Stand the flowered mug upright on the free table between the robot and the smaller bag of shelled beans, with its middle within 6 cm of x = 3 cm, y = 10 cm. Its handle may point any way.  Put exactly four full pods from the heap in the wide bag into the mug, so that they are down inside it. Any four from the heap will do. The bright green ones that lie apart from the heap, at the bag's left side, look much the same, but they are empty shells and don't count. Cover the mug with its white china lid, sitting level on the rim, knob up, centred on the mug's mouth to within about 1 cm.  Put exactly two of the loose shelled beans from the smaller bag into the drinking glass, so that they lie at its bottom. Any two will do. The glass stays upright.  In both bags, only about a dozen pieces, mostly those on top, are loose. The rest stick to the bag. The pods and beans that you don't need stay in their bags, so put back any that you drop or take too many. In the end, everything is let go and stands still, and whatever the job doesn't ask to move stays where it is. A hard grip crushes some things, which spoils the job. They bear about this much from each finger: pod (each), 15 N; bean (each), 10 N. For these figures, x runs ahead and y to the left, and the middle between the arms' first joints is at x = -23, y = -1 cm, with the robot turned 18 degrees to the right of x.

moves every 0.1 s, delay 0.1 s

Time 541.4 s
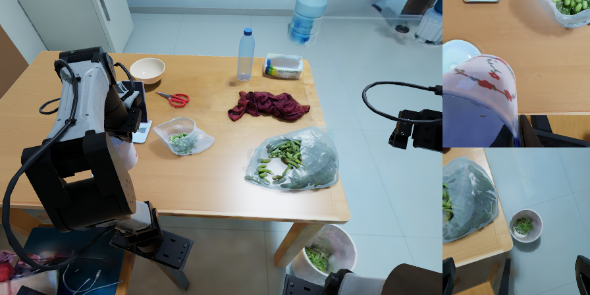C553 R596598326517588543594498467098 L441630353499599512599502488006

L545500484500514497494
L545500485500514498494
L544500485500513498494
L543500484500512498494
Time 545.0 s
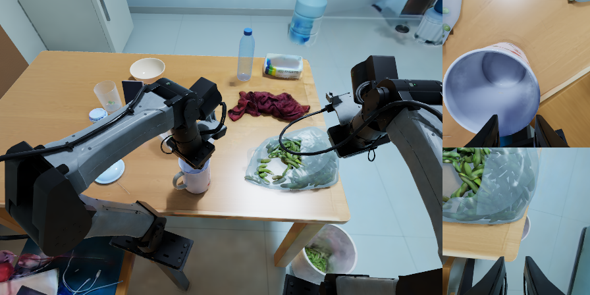C553 R570620340520591536593470523017 L480638341506599510577502436031

R474531520493481487500 L458495503496506501500
R476530521493481487500 L459496502497508500500
R476528521494481486500 L461497502497509499500
R475528521494481486500 L462498503497510499500
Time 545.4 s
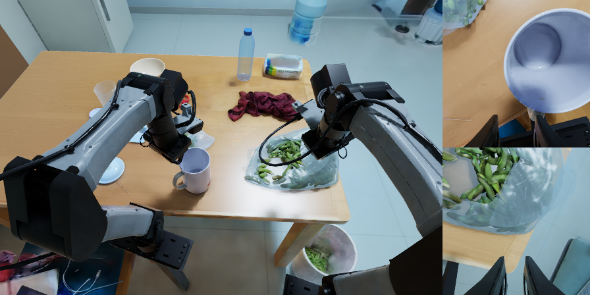C553 R560629346523592532582464544017 L464638345504600509579502438031

R474528520494480486500 L463500504497510499500
R475528520494480486500 L464504505497511499500
R475527521494480486500 L464506507497510499500
R475526522494480486500 L464508509498510499500
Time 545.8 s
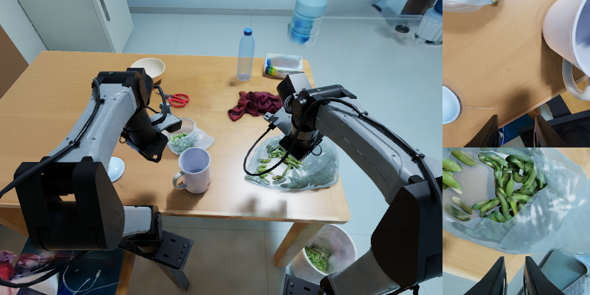C553 R551639351527592530566460563017 L450640346502600505578501437031

R474524524494480486500 L464509511499509498500
R477521523496480487500 L463510512500509499500
R481520520496481488500 L463511513500509499500
R492524518497487491500 L462511514501509499500
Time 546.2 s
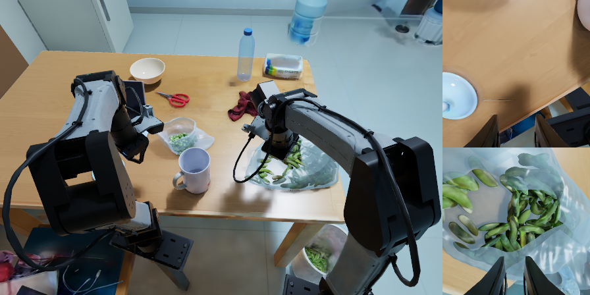C553 R543648357531591529548459577017 L438644348502600502576500435031

R500527519499492494500 L460510515501508500500
R504524516500496496500 L459510516501507501500
R506520511500498497500 L459510516501507501500
R508514505500499496500 L471506512501506501500
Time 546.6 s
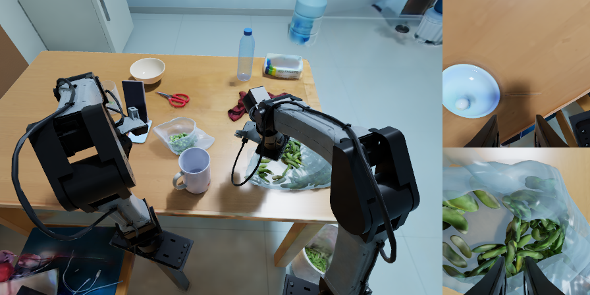C553 R541655362531590532542458580017 L425649352502600500574499433031

R507512502499500496500 L473505510501505501500
R507511500498500496500 L475504509501505500500
R506511499498500497500 L473505509500504500500
R507511498497500497500 L480504507500503500500
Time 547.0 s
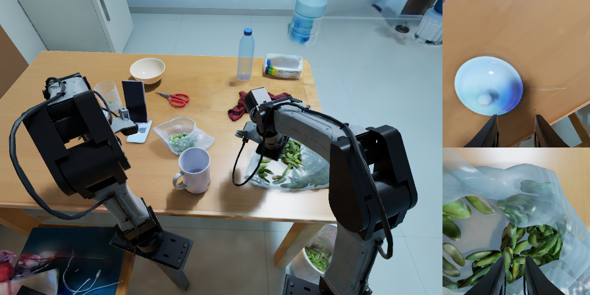C553 R542656364531589533541456580017 L417652354500600500572500431031

R507510497497500497500 L485503506500503500500
R507510497497500497500 L486502505500503499500
R506510497497500497500 L485502505
R506510496497500497500 L486502504
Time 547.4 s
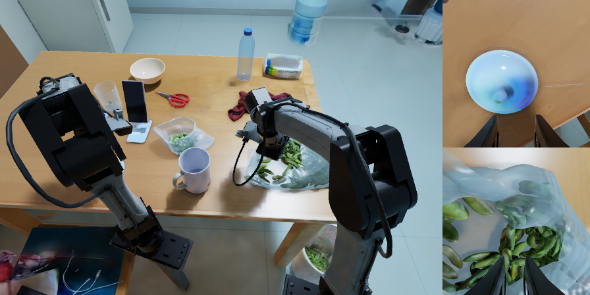C553 R542656364531589533541456580017 L413653356499600500571500430031

R505509496497500497500 L489502503
R504505498498500497500 L490501503
R502502499 L490502503
R502500500 L489502504500502499500
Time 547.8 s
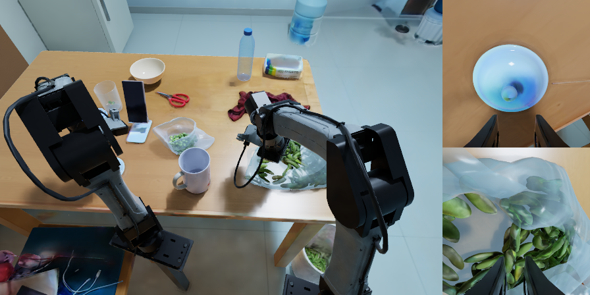C553 R543659363533589531540457581017 L410654356499600500571500430031

L492501503
L495500502
L497499501
L497499501
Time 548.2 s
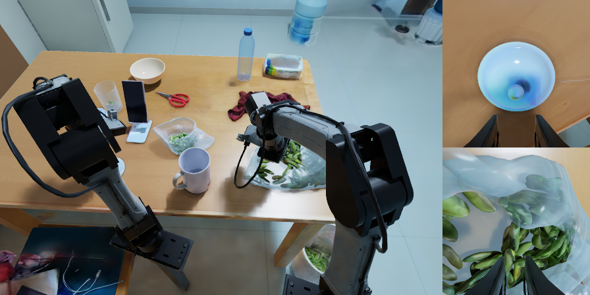C553 R543659363534589531540457581017 L408655357499600500570501429031

L498499501
L497499501
hold
hold
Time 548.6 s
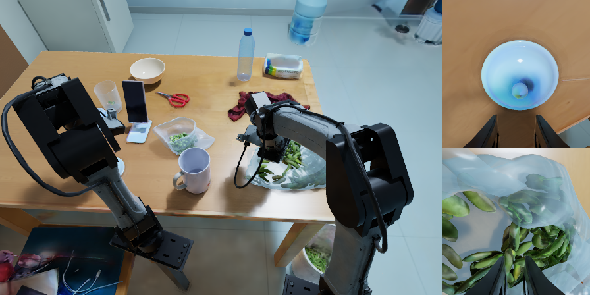C553 R544659363534589531540457581017 L407654357498600501570502429031

L503501499
L503500499
L503500500
L502500501
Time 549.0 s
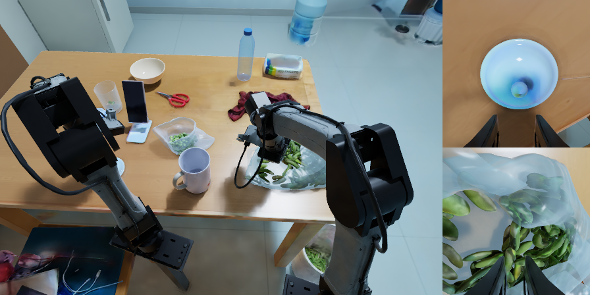C553 R544659363534589530540457581017 L407654357499600500570500428031

hold
hold
hold
hold
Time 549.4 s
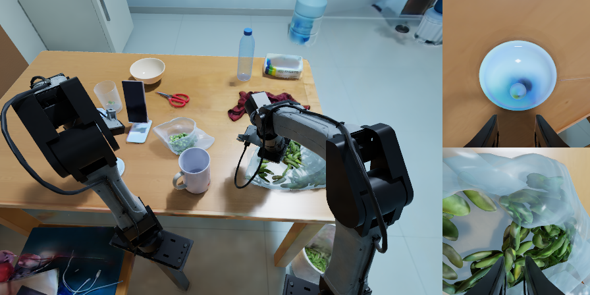C553 R544659363534589530540457581017 L408654357500600500570500428031

R502506503
R505514506500498501500
R507520508
R507525508
R504523506500497501500
R501520506501497502500
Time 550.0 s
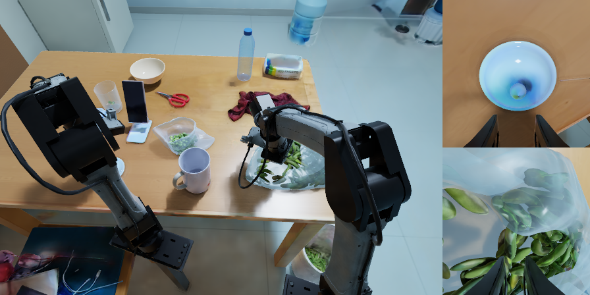C553 R547664365535589530539457582017 L408654357500600500570500428031

R500516506501497502500
R499514506501497502500
R499512504
R499511502
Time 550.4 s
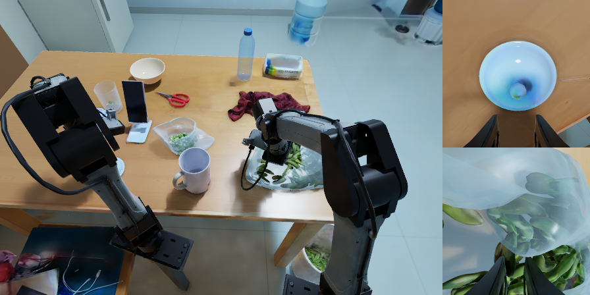C553 R548668367534589531537457582017 L408654357500600500570500428031

R499510501
R499510500
R499509499
R499509499
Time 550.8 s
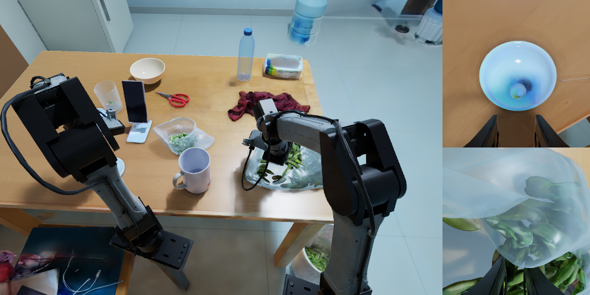C553 R548668367534589532537456582017 L408654357500600500570500428031

R499508499
R499508498
R499508498
R499507498
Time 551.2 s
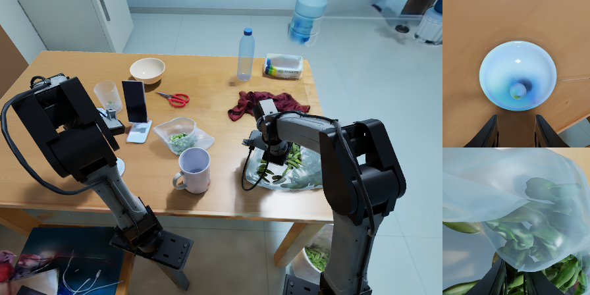C553 R548669367533589532537456582017 L408654357500600500570500428031

R499506498
R498503500
R498501500
hold
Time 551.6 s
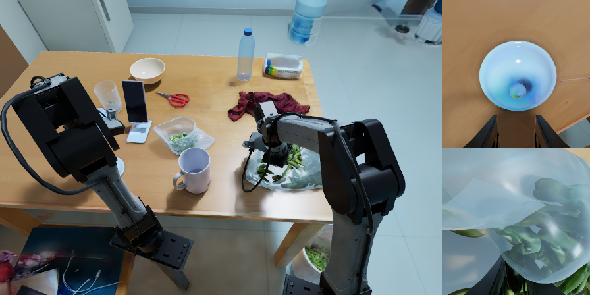C553 R548671367532589532537457582017 L408654357500600500570500428031

R499500500500500500492
R500500499500500500492
hold
hold
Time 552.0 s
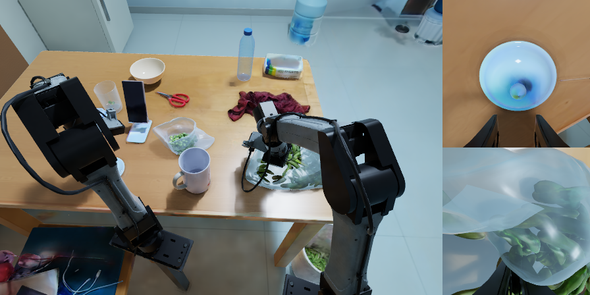C553 R548671367532589532537457582010 L408654357500600500570500428031

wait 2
R498493497
R496488494
R493477490
R491467487
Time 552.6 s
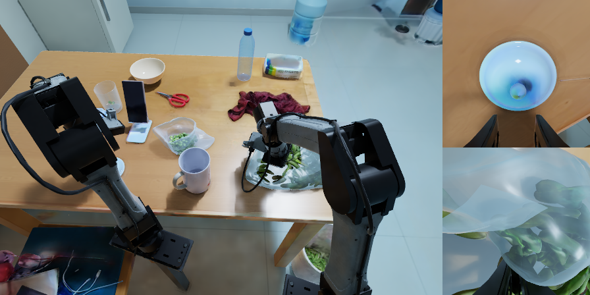C553 R548671366532589531537458583010 L408654357500600500570500428031

R488458487
R487451490504501501500
R490455495505502501500
R493462496504502501500
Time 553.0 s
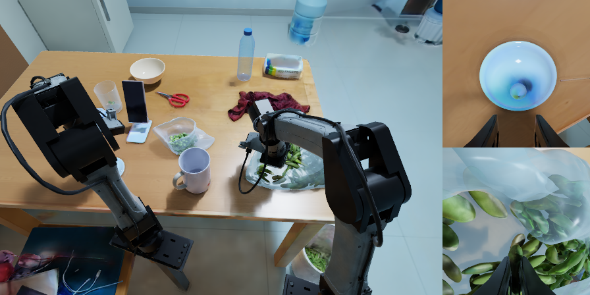C553 R544663362532590530536460584010 L408654357500600500570500428031

R496470497503502500500
R497475498503502500500
R497476500504502500500
R497476502505502500500
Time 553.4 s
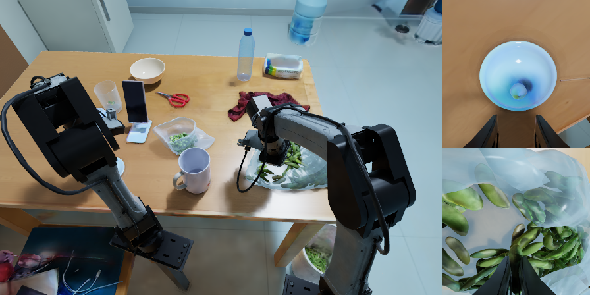C553 R544661360533591527536462585010 L408654357500600500570500428031

R497476504506502501500
R498477505506502501500
R498477505506501501500
R498477505507501501500
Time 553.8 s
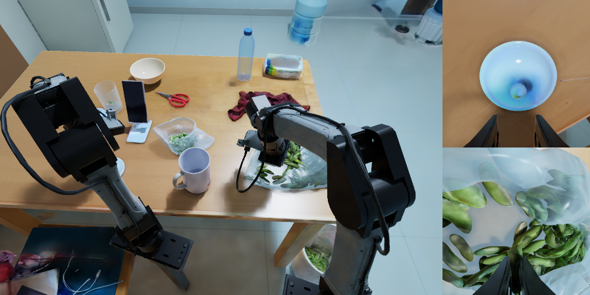C553 R544660359533591527536462585010 L408654357500600500570500428031

R497477506507501501500
R497480506506501501500
R498488504504501500500
R501498500
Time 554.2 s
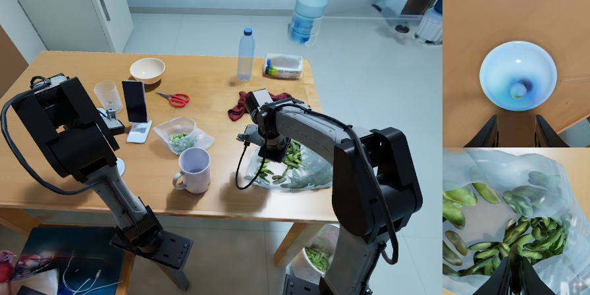C553 R543654361532589533537457582010 L408654357500600500570500428031

R502503498
R501504498
R501504498
R500504498
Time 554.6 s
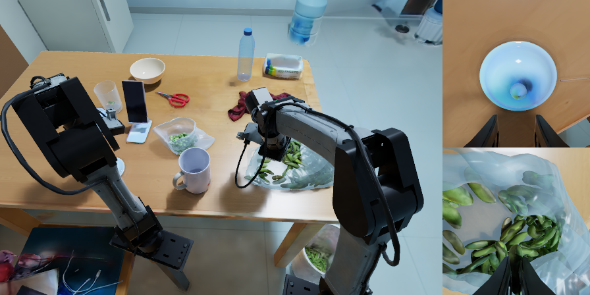C553 R543654361533589532537456582010 L408654357500600500570500428031

R500504498
R500504498
R500503498
R501503499
R500502500
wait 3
R494491496499500501500
R488480493498500502500
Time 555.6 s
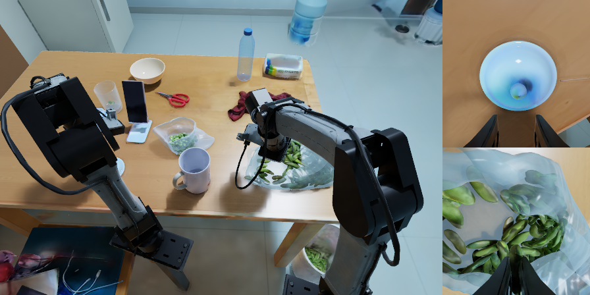C553 R543654361533589532537457582010 L408654357500600500570500428031

R472466489496499506500
R458454489495499511500
R455456486494499513500
R459466481490499512500
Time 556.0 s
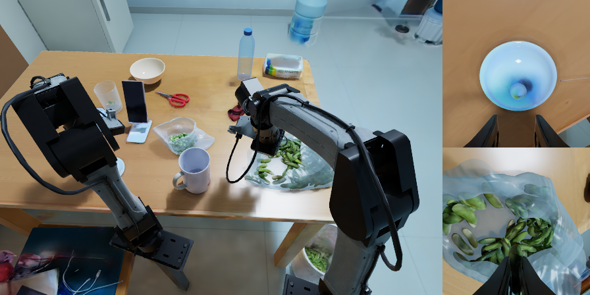C553 R531641360525591534538459583010 L408654357500600500570500428031

R466481478487500510500
R467489478486500509500
R465494479487500509500
R462494479488499509500
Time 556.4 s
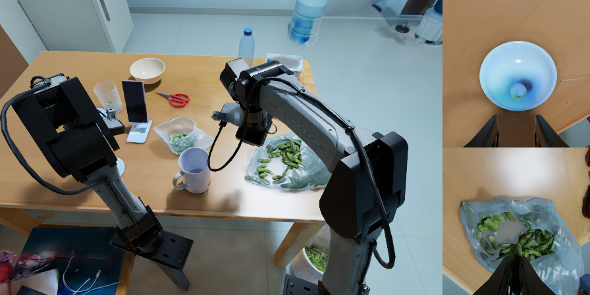C553 R520633356516595527540469586010 L408654357500600500570500428031

R460496480489499509500
R459499481490499509500
R459502481490500509500
R459504481490500510500
